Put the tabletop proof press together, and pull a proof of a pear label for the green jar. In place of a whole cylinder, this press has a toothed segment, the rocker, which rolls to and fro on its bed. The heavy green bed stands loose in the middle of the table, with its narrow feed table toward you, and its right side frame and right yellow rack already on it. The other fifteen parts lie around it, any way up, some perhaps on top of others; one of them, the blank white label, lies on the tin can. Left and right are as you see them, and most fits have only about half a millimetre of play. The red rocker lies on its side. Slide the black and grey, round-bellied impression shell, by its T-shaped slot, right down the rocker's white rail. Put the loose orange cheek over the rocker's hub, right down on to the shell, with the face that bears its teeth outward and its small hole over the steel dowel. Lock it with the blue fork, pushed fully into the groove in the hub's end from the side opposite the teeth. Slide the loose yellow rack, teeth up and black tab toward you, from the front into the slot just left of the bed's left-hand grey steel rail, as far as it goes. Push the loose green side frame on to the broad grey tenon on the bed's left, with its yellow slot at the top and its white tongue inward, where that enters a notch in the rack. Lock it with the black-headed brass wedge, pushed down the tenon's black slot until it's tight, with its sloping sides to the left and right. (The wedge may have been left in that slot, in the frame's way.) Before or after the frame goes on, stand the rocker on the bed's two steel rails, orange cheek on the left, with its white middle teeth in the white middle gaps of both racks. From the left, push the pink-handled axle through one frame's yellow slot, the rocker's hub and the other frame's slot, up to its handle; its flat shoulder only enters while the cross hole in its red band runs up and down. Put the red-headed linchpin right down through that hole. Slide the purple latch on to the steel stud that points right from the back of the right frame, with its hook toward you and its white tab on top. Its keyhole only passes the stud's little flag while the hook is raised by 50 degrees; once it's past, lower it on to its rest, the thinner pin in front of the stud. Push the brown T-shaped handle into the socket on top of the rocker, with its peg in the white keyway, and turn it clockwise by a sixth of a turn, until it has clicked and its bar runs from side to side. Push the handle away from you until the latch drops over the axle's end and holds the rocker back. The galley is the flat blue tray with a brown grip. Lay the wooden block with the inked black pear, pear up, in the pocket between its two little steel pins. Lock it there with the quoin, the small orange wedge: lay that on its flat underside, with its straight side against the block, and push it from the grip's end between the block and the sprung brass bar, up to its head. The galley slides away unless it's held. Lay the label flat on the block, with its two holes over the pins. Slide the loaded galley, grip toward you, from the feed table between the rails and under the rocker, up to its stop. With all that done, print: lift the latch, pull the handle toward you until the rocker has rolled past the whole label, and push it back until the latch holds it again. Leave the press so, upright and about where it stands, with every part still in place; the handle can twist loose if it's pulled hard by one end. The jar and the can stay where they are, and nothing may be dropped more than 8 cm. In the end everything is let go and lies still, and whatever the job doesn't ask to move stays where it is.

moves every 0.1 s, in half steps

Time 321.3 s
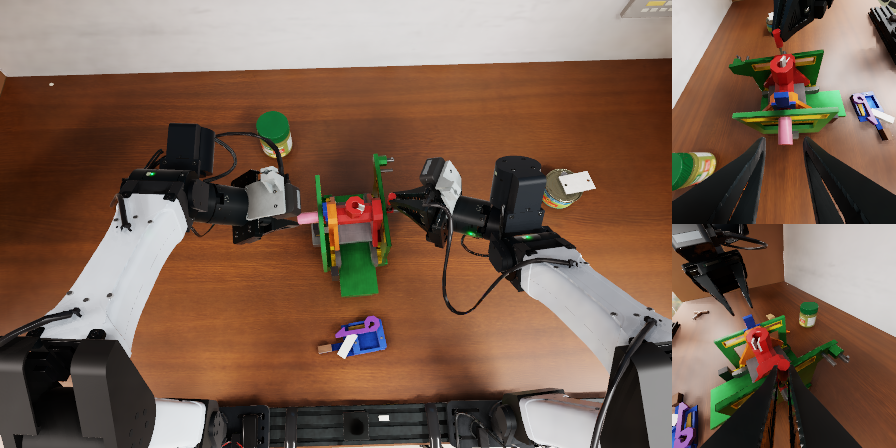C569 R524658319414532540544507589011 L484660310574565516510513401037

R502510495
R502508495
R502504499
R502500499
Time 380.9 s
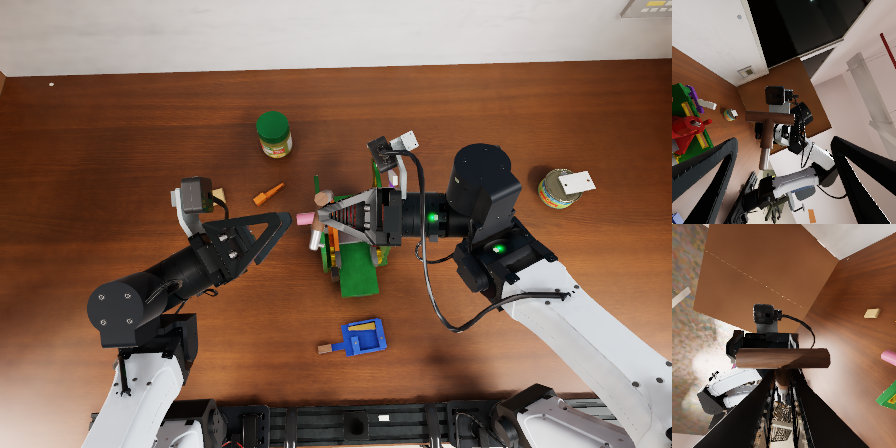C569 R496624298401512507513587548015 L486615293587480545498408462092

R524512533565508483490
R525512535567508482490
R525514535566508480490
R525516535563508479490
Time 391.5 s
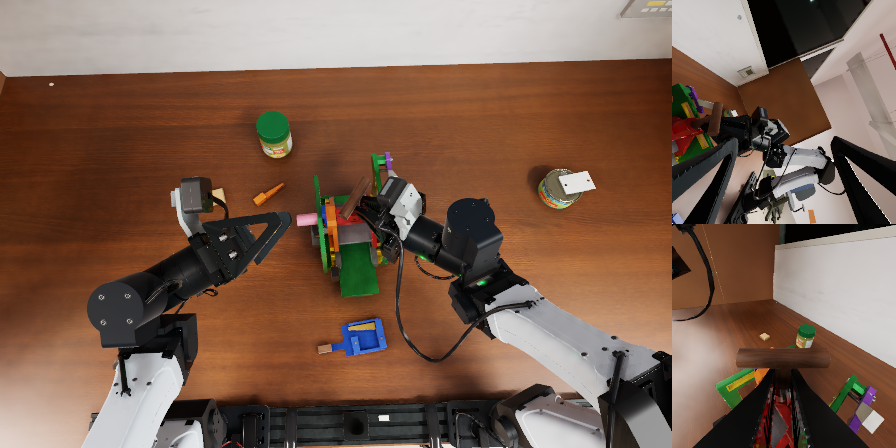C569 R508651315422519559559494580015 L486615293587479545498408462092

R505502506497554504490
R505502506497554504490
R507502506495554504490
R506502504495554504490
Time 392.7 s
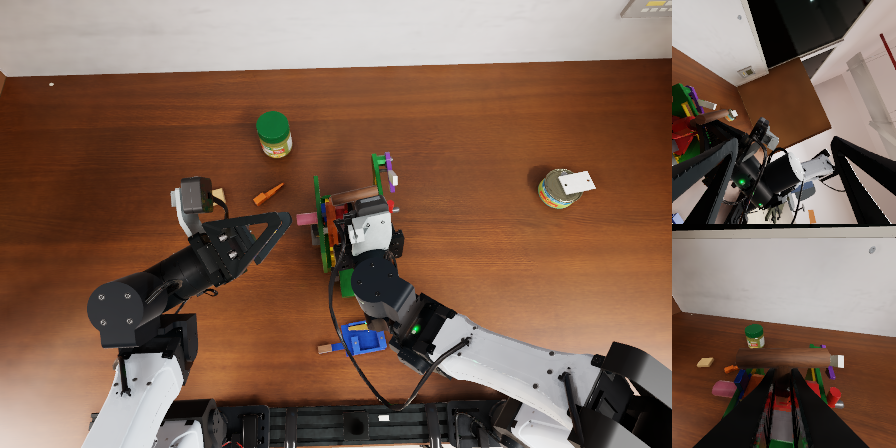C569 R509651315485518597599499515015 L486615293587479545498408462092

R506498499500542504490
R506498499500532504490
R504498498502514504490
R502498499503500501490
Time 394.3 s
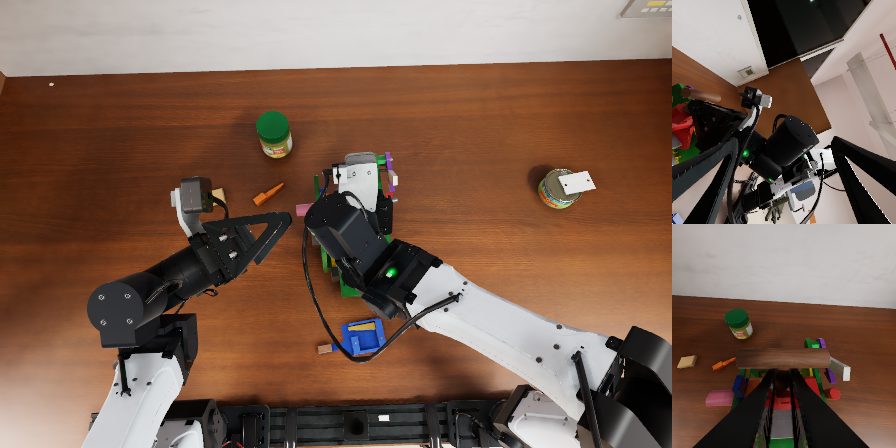C569 R508652325498550587600497504015 L486615293587479545498408462092

R488506554454502502490
R487508553457502503490
R488506536471500505490
R490506531476500505490
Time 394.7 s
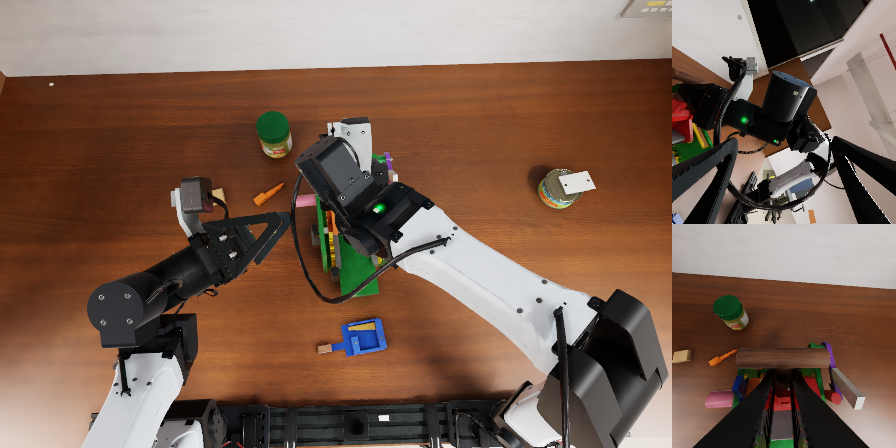C569 R508653332500568574600495505015 L486615293587479545498408462092

R490506529472500502490
R491506533472502502490
R490504525482502504490
R490504520486502504490
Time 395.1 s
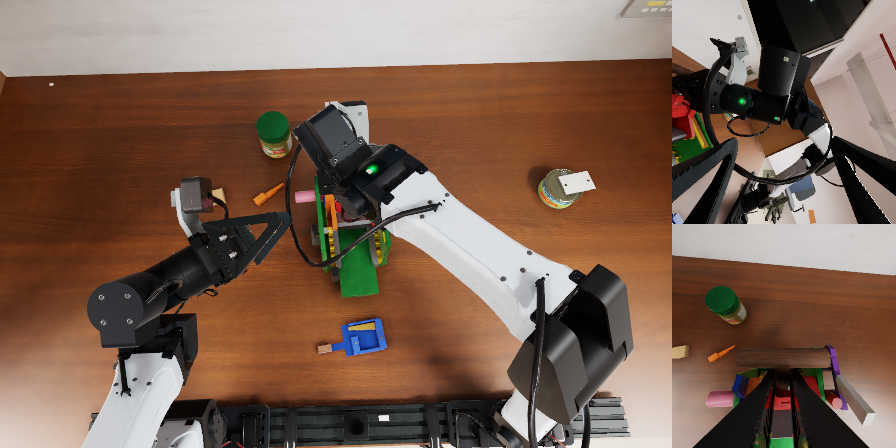C569 R507654335501577564600495505015 L486615293587479545498408462092

R493504519486502502490
R493506523483502501490
R493504523484502503490
R492504521486502502490
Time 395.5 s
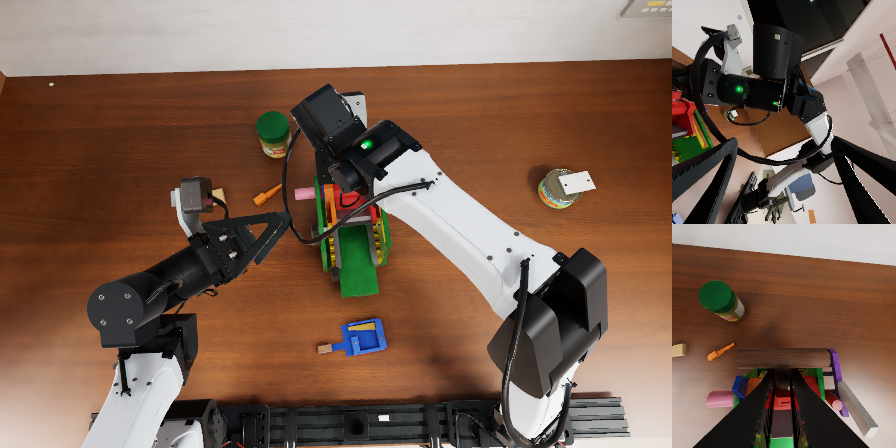C569 R507655338501583556600495506015 L486615293587479545498408462092

R493504519488502503490
R493502514495502503490
R494500510
R496502506
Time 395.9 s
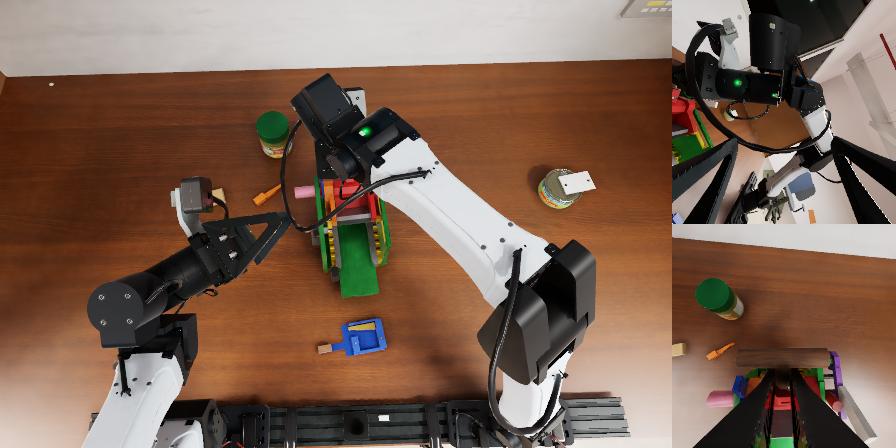C569 R507656339501585553600495506015 L486615293587479545498408462092

R496500506
R496500506
R496500506
R496500506
R495500504
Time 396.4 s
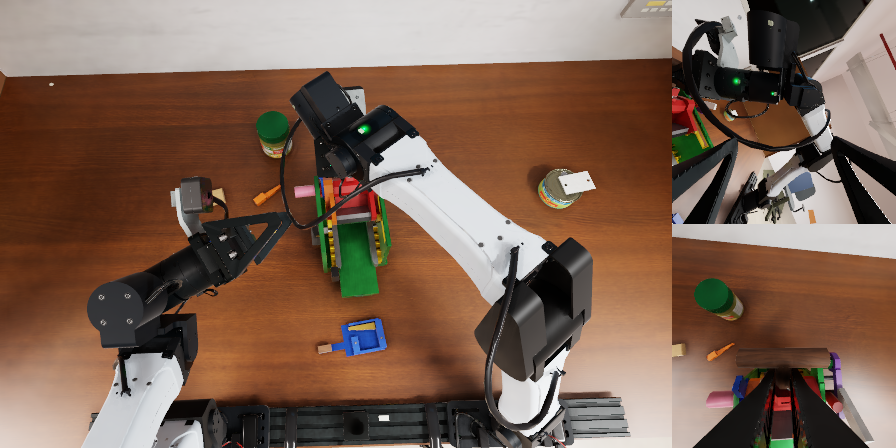C569 R507656340502585553600495505015 L486615293587479545498408462092

R496500502
hold
hold
R498500501500502500524
R498498501500500500524
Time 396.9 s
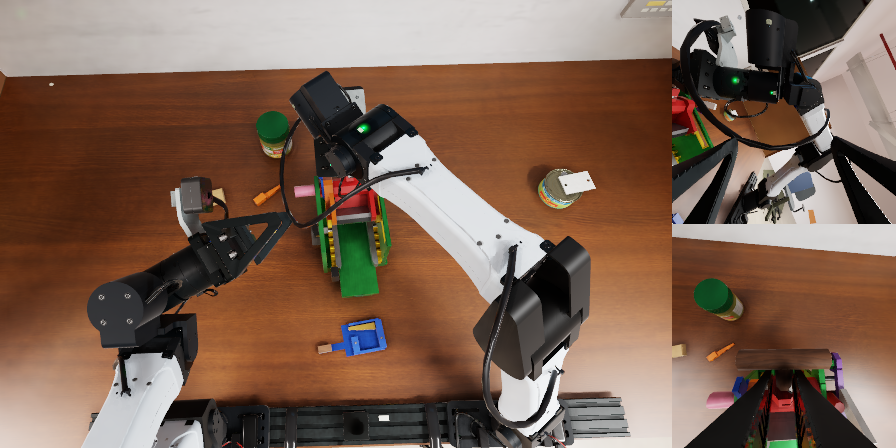C569 R506657339501586551600495505029 L486615293587479545498408462092

R501498502500500500518
R504480505
R504476505507502501500
R503476505507500501500
R504474503507500501500 L497504504499498503500
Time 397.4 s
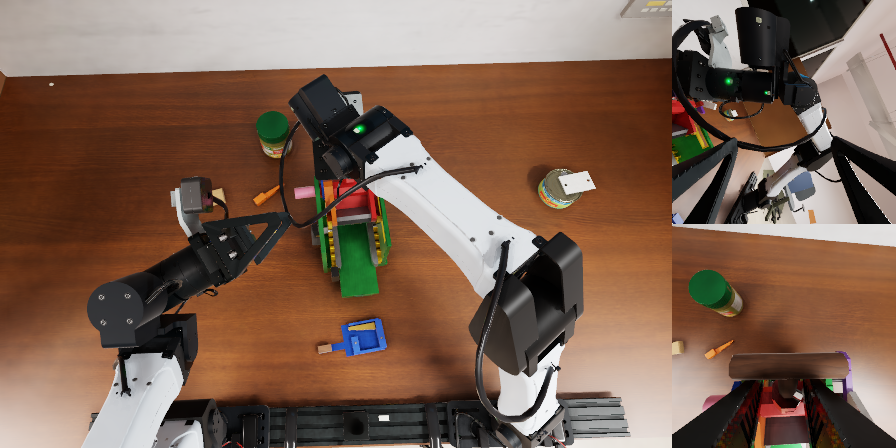C569 R506659339501587550600496505038 L486615293587480545498407462092

R504470503507500501500 L494510505498496505500
R504462498507500501500 L487518510497494512500
R505454496507502501500 L484520512500494518500
R506442488508502503500 L482522513503494525500
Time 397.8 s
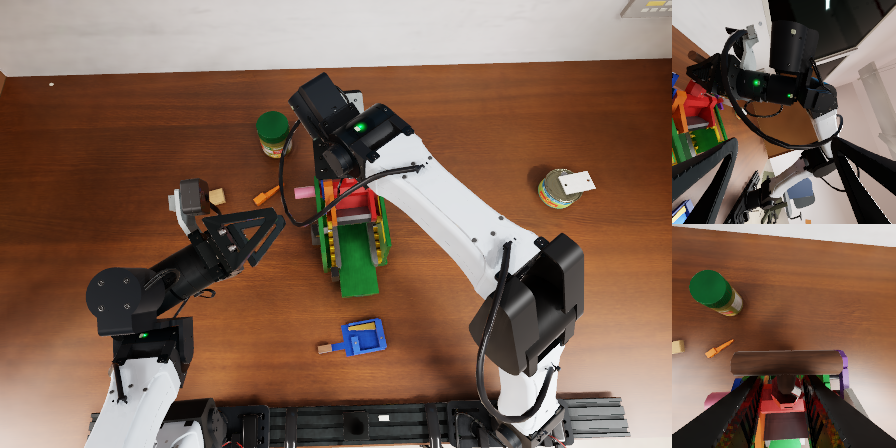C569 R506658339502587549600495505038 L484621297585489551504404473092

R507432486511502504500 L480514514508496531500
R504430480512502506500 L478506515514496535500
R500432480513500505500 L478500515522498536500
R498446481511500504500 L475504518521498541500
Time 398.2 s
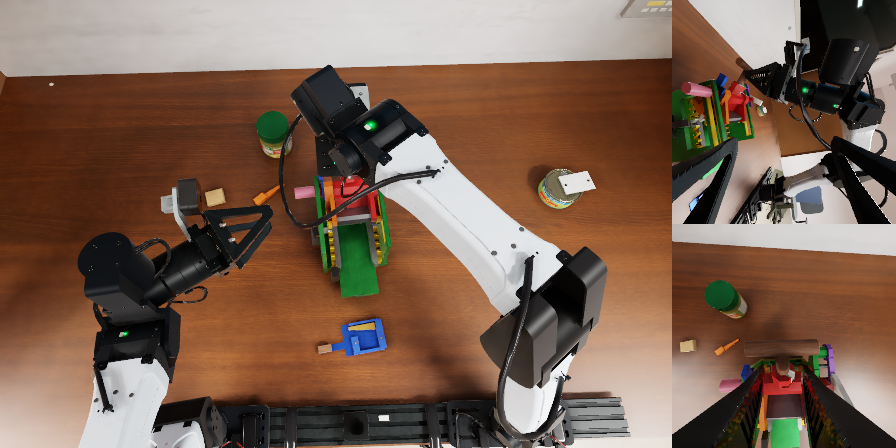C569 R507650336500585552600497505038 L480629300583507556519403484092

R499458485507500501500 L474508524518498542500
R502470490 L468514531520496546500
R500474496507502501500 L463522539517494550500
R500478496507500501500 L457532545514492553500
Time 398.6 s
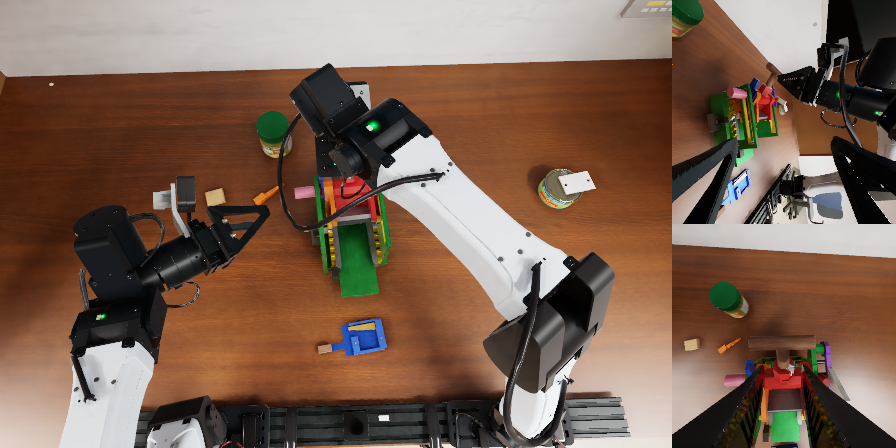C569 R507648335500585552600497504038 L475637303578526557538408490092

R500478496507500501500 L452536549511490557500
R500480496 L450540553509488556500
R500480496 L448542553504488556500
R500486496 L447546552500486555472
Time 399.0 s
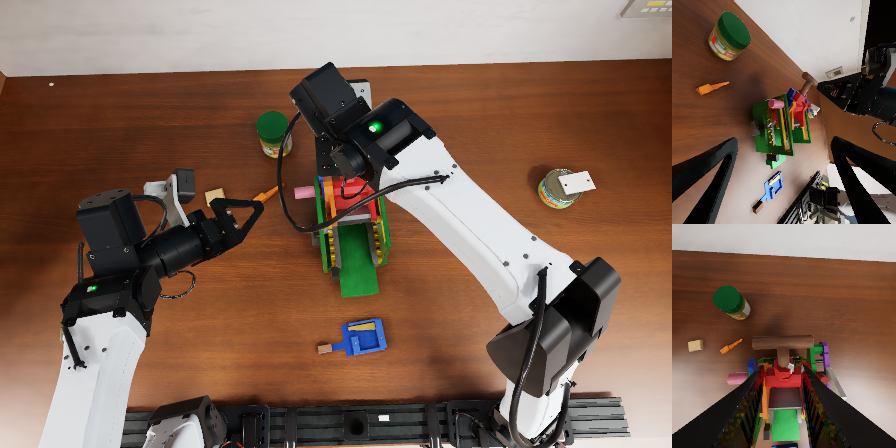C569 R507646335499584554600498505038 L468647309564547561561421496084

R501496497 L449548551495488555472
R501506497 L448548549493486554487
R501510497 L451548550492486553500
R499508498 L450550548492486553500
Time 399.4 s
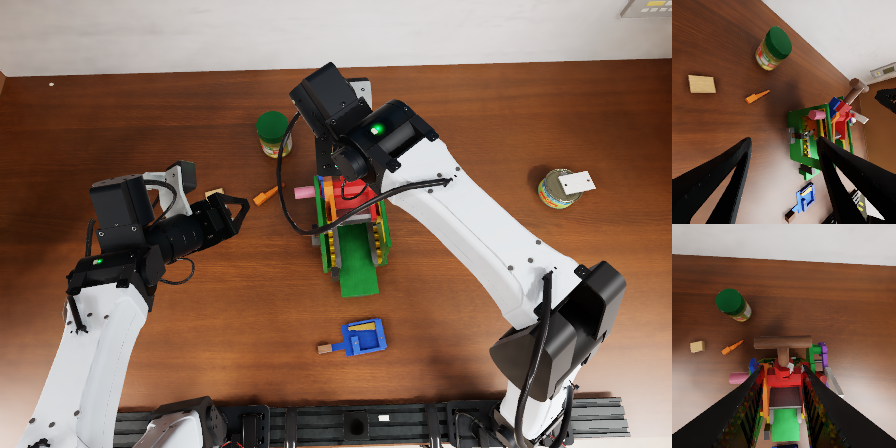C569 R507645335499583555600498504038 L460658315544566561580440507065

R500506500 L450552548489486552500
R500506500 L448550549487486553500
R500506500 L448548549489484552500
R500506500 L446546550490484553500
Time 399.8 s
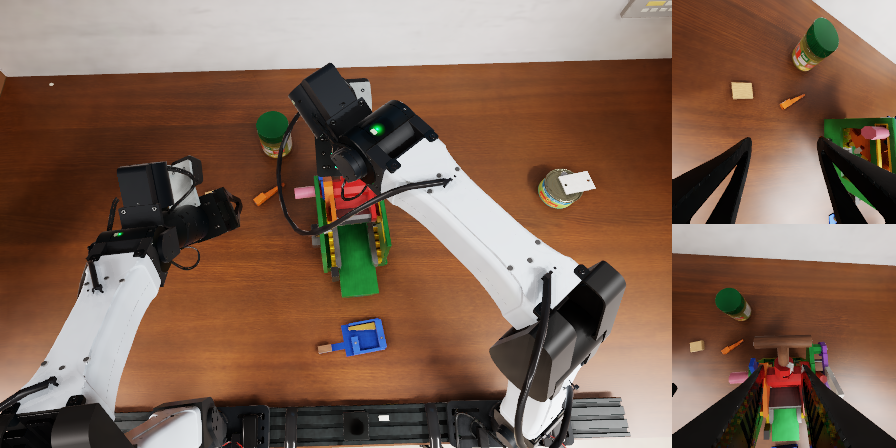C569 R507645335499584555600498504038 L453670321522580556591463518065

R500504500 L446548550489484552500
L450544553492486548500
L454538548493486541500
L464528541496490533500
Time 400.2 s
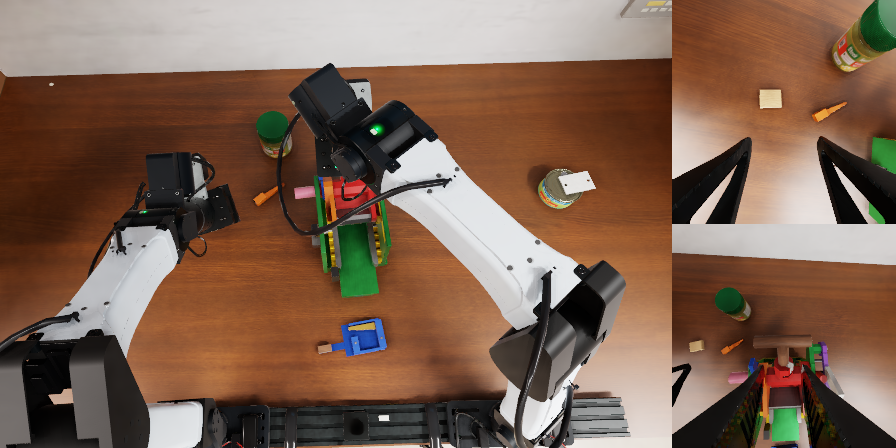C569 R507645335499584555600498504038 L446680326500587550595485526065

L474520539499492525500
L484514536500496520500
L489510534501498515500
L495508531501500511500
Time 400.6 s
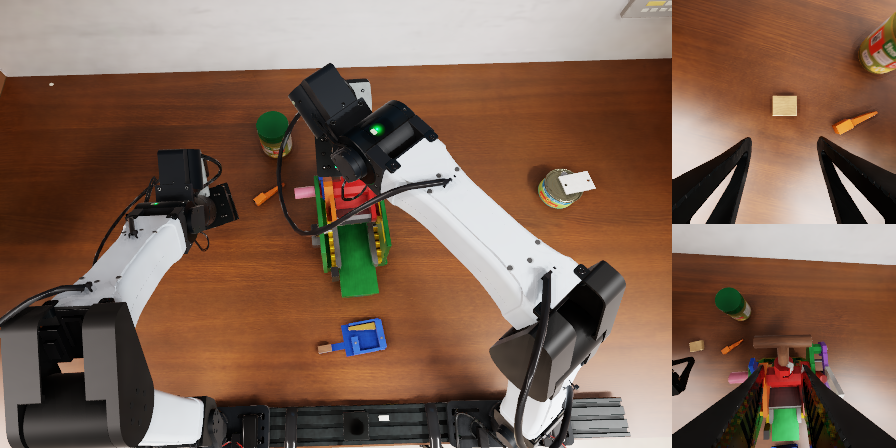C569 R507645335499584555600498504038 L442685328490587548595495530065

L497506530502500510500
L502500528503502507500
L504500527
L505502529
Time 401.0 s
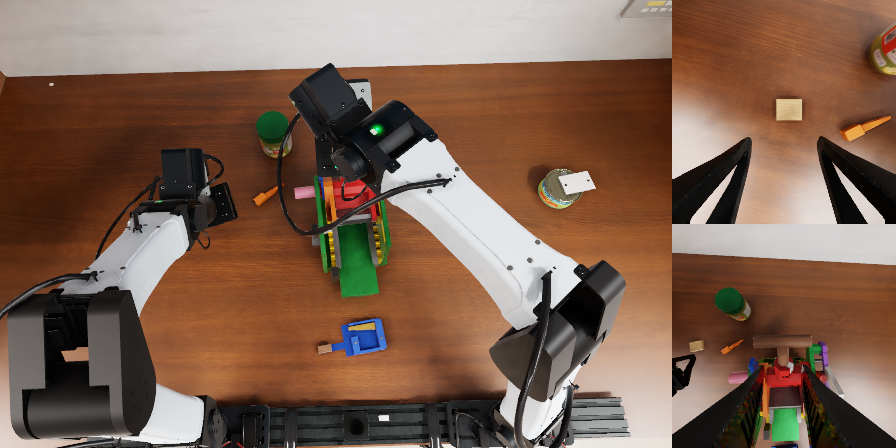C569 R507645335499584555600498504038 L441687330487587547595498530065

L505506529
L506504526
L506498522
L506494522
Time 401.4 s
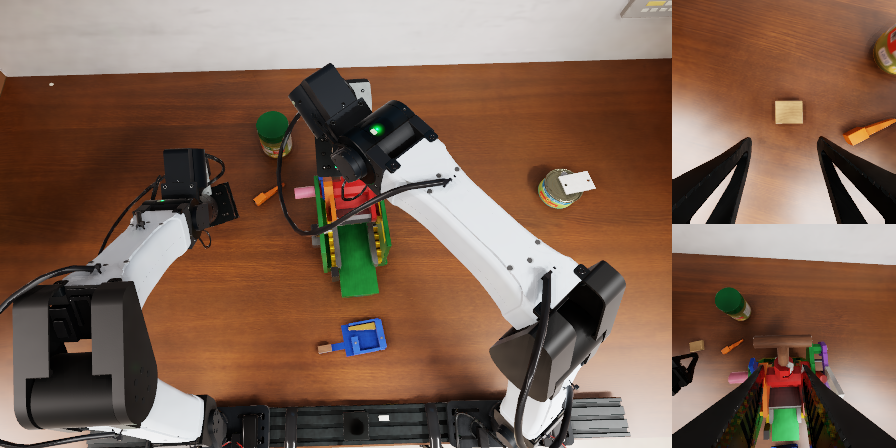C569 R507645335499584555600498504038 L441688330487587547595499530065

L506492522
L506492522
L506492522
L506494517
L506498508
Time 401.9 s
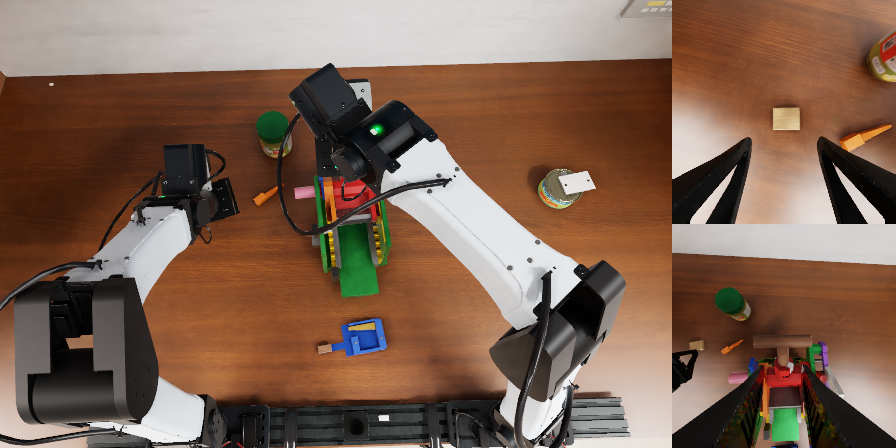C569 R507645335499584555600498504038 L441688333487586549596498529065

L504500505
hold
hold
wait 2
L499512507
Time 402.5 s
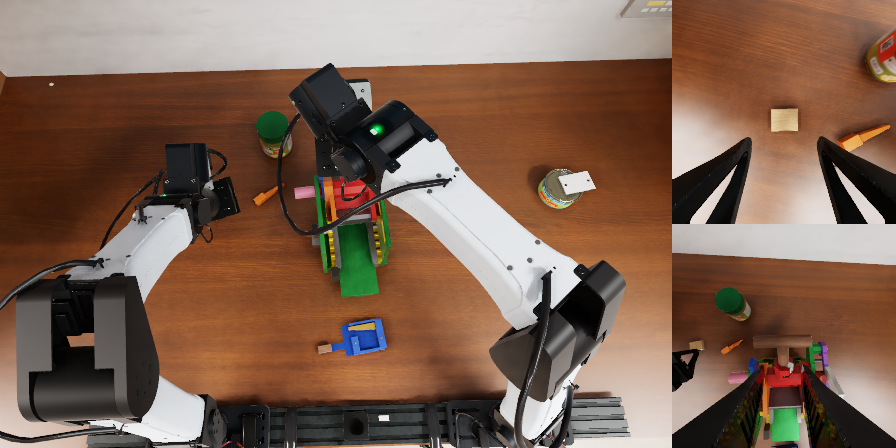C569 R507645335499584555600498504038 L441688333487586549596498529065

L497522512
L495532513498498501500
L494530512
L494524512
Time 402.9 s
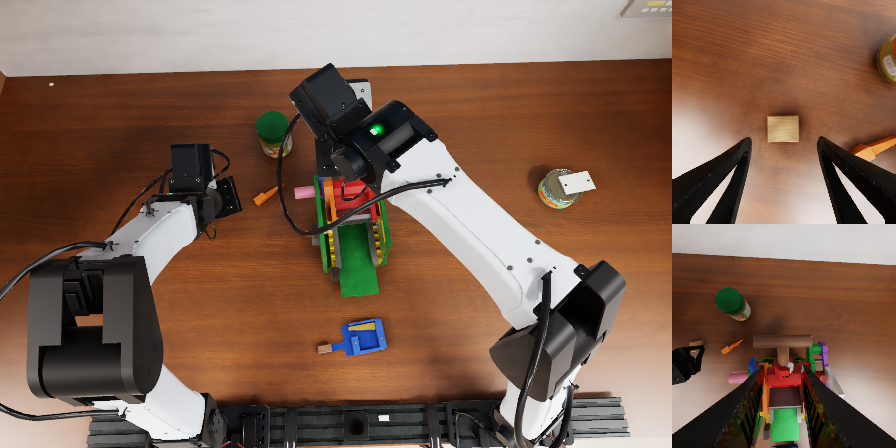C569 R507645335499584555600498504038 L441692336486586549596499529065

L494518510
L495510504
L495510503
L494512505
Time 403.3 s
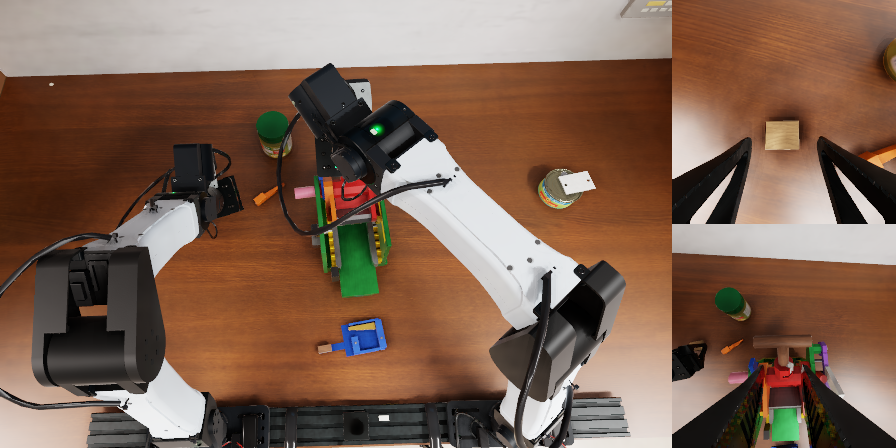C569 R507645335499584555600498504038 L441694337486586549596499529065

L494514507
L495514503
L495510503
L495506503
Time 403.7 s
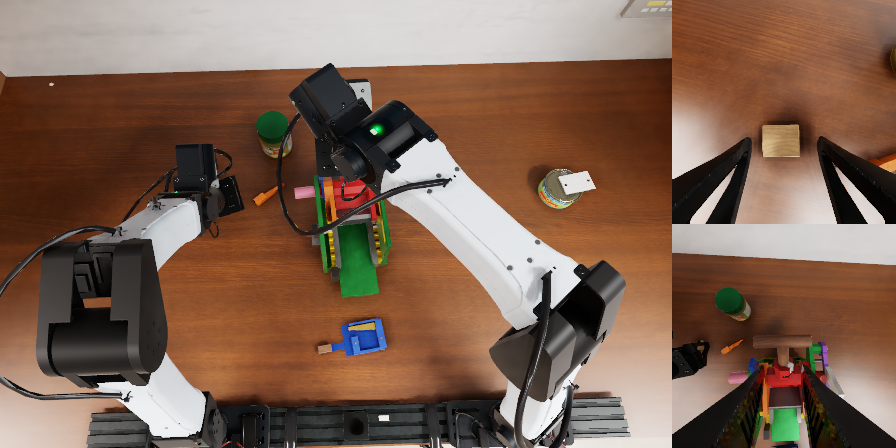C569 R507645335499584555600498504038 L441696338486586549596499529065

L496504500
L497502499
L496502497
L495502498
L495502498
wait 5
L496502497
L494502496
L494502496
L496502497
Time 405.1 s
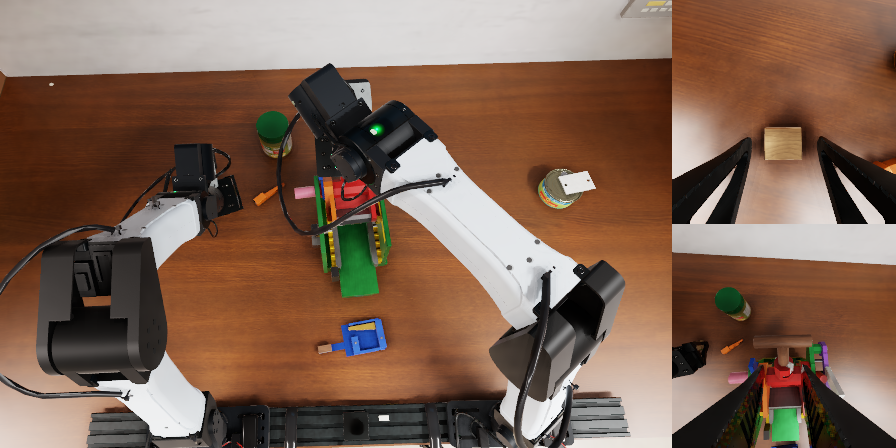C569 R507645335499584555600498504038 L440696339486586549596499529065

L500504496
L500504496
L500504496
L500504496
L500504496
L502504495
L500504496
L500504496
L500504496
L500504496
L500504496
